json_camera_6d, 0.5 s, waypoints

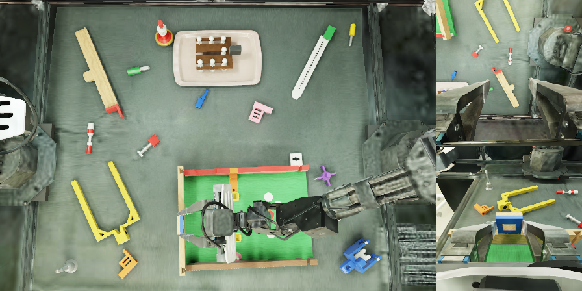R -72 166 737, -92 12 36, -5 -98 19, 38. L -308 -19 528, 0 19 98, -100 2 -1, 51. Camera 858, 2 -18 -98
{"right": {"position": [-0.072, 0.166, 0.737], "rotation": [-0.381, -0.155, -0.912, -0.055, -0.980, 0.190], "gripper": 0.038}, "left": {"position": [-0.308, -0.019, 0.528], "rotation": [0.019, 0.982, -0.186, -1.000, 0.017, -0.008], "gripper": 0.051}}

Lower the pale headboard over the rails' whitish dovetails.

{"right": {"position": [-0.072, 0.168, 0.749], "rotation": [-0.378, -0.156, -0.912, -0.057, -0.980, 0.191], "gripper": 0.000}, "left": {"position": [-0.308, -0.019, 0.528], "rotation": [0.020, 0.982, -0.186, -1.000, 0.019, -0.008], "gripper": 0.051}}
